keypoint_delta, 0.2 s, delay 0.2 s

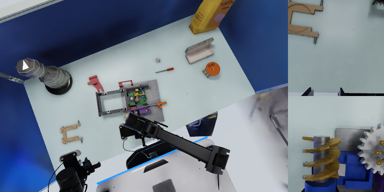R -33 888 -32, -25 97 -7, -18 3 98, 26. L -265 774 -165, -16 89 44, 93 0 36, 28. Camera 968, 0 99 15, 100 0 0

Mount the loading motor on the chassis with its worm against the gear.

R496499500494501533504499482 L500500500496500498504500501
